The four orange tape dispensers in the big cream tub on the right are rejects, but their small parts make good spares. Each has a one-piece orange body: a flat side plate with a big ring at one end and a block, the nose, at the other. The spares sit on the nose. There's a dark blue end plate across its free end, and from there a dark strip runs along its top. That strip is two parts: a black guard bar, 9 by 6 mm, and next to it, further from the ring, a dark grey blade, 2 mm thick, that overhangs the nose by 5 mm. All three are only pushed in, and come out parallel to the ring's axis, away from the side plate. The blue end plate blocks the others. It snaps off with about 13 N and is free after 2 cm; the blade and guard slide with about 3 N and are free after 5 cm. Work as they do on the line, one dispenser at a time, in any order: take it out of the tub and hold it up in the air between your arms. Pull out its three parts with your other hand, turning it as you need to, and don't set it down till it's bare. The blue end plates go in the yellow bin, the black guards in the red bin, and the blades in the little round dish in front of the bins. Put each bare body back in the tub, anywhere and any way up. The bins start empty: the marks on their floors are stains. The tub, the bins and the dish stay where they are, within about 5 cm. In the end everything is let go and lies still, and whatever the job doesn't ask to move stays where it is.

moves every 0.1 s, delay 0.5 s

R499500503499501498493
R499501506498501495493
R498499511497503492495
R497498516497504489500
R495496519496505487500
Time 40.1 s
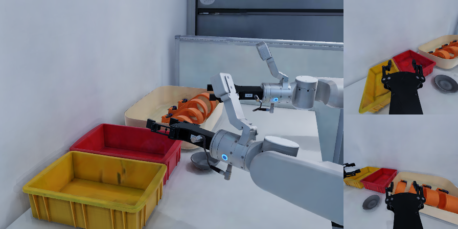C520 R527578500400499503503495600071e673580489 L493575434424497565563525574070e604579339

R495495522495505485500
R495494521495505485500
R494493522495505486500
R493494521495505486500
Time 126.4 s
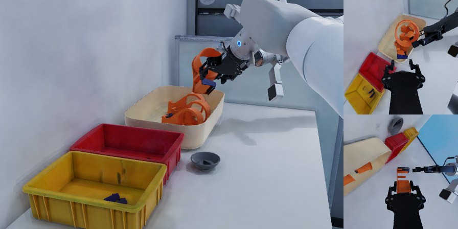C520 R532564500416518449531439427048e665529537 L525562478467564570595523523051e556530354

hold
hold
hold
L499505504
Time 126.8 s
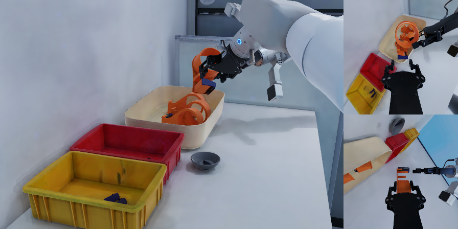C520 R532564500416518449531439427048e665529537 L525562478467564569594524523051e556529354

L499509508500499500500
L499512510
L498513512500499500500
L496511510
L497509509
L498506505500500500460
L500503502500500500460
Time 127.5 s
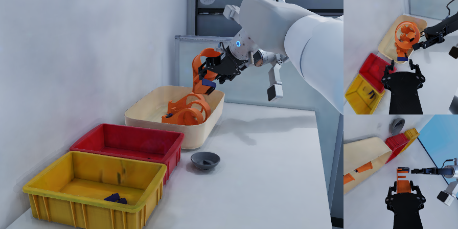C520 R532564500416518449531439427048e665529537 L525564481466564569594523524051e556530357

L500501500500500500460e499496499
L500501499500500500460e499496499
L499500499500500500460
L501497495
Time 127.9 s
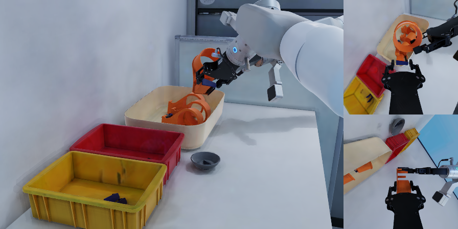C520 R532564500416518449531439427048e665529537 L523567485466564569594524525040e556530360

L503493492
L506488486
R499502504 L509483482
R499504508 L509483485
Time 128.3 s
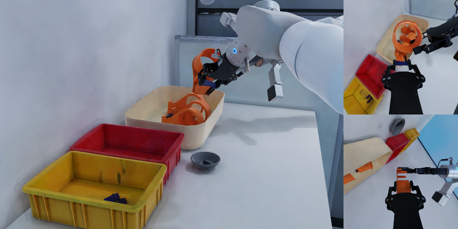C520 R532564500416519449531439427048e665529537 L523568485466564569594523525040e556530360

R498506512501503499490 L507486490
R498506513501504499490 L505491495e499490493
L501497498e499491497
R501500498
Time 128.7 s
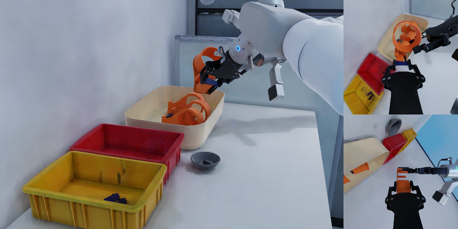C520 R533562497417517447534439428048e665529537 L525565481465564569594523525040e556530357

hold
hold
hold
hold
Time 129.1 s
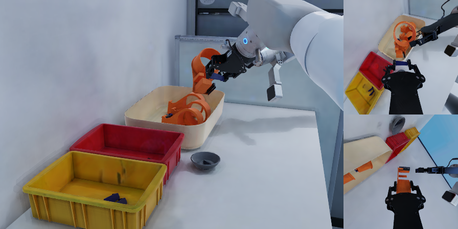C520 R532564500415518450531439427049e665529537 L527561477466564569594523525040e556528353

hold
hold
L494503494500498500490
L489506489501496499490
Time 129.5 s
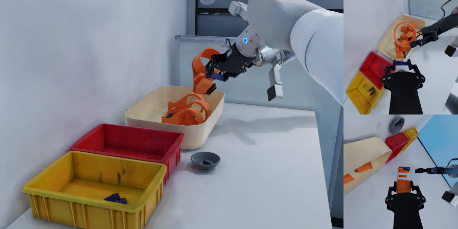C520 R532564500415518450531439427049e665529537 L527561477466564569594523525040e555527353

L483510482501493498490
L480512477502491498490
L477513476502490498490
L477515475501490498490
L477514475502490498490
L477514475502490498490
